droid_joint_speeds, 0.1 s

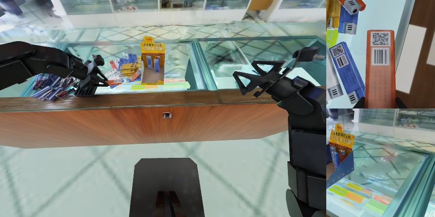R joints 2 31 -16 -118 -51 25 38, 511 -261 197, 85 52 -8, 53 -85 0, 99. L joints 67 -62 -80 86 56 -44 -34, 569 292 78, 28 -45 -85, -94 -30 -15, 24. Torso joints 13. Base. Camera 221 28 438, 50 -1 -87, -1 -100 0

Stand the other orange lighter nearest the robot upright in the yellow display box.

[0.00, 0.00, 0.00, 0.00, 0.00, 0.00, 0.00, 0.01, 0.17, 0.44, 0.19, 0.41, -0.78, -0.35, -0.52, 0.87, 0.000, 0.000, 0.000, 0.00]
